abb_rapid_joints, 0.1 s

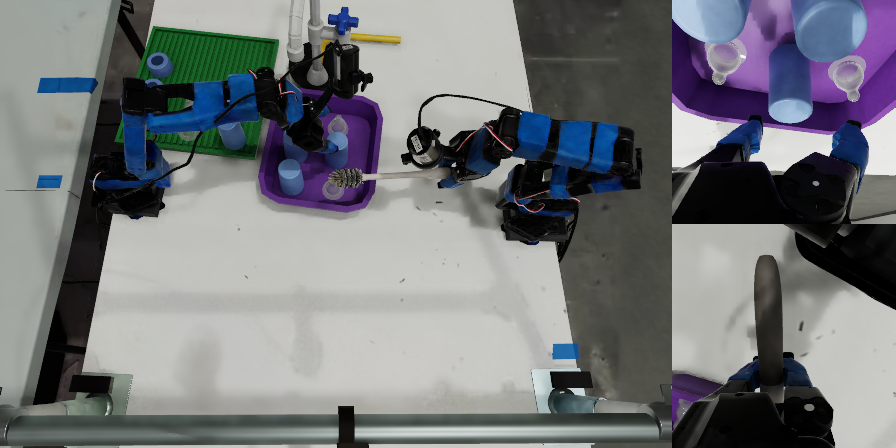R joints 16 -50 58 68 120, 22 -182 68, 6 25 -97, -97 -22 -12, 11. L joints -13 23 -19 55 92, 74 11 94, 10 -51 -85, 98 19 0, 52. Camera -276 -11 672, 33 0 -94, 6 -100 2
T_ROB_R: MoveAbsJ [16.2,-50.0,57.7,68.0,119.8], vmax, fine, tool0;
T_ROB_R: g_MoveTo 11.0;
T_ROB_L: MoveAbsJ [-12.9,22.8,-18.7,55.5,92.1], vmax, fine, tool0;
T_ROB_L: g_MoveTo 51.7;

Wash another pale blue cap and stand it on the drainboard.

T_ROB_R: g_MoveTo 0.0;
T_ROB_L: MoveAbsJ [-12.8,28.5,-21.4,53.2,93.5], vmax, fine, tool0;
T_ROB_L: g_MoveTo 52.0;
